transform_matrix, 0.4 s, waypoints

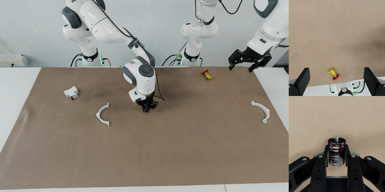R 521 16 29, -2 3 -100, -38 -93 -2, 30. L 525 431 358, -9 -4 -100, -12 -99 5, 88. Camera 1036 -32 885, -58 4 -82, 3 100 2
right matrix: 0.927 -0.375 -0.022 0.521 -0.375 -0.927 0.034 0.016 -0.033 -0.023 -0.999 0.029; gripper: 0.030
left matrix: 0.988 -0.124 -0.091 0.525 -0.127 -0.991 -0.036 0.431 -0.086 0.047 -0.995 0.358; gripper: 0.088

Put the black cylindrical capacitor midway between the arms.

right matrix: 0.919 -0.394 0.001 0.530 -0.394 -0.919 0.000 0.013 0.001 -0.001 -1.000 0.019; gripper: 0.000
